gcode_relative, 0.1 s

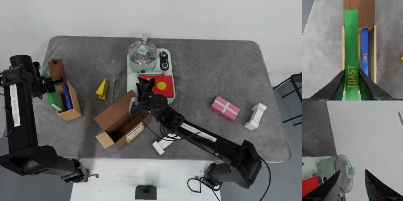R 367 42 275, 85 49 -22, 35 -21 91, 30. L 337 431 230, 31 14 -94, 38 -92 -2, 15. Camera 4 11 941, 39 -3 -92, 2 -100 4

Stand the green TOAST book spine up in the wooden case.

T1 G91 G1 X0.0 Y0.0 Z0.0 A0.0 B0.0 C0.0 S30.6
T2 G91 G1 X0.3 Y0.1 Z-4.0 A0.0 B0.0 C0.0 S0.0
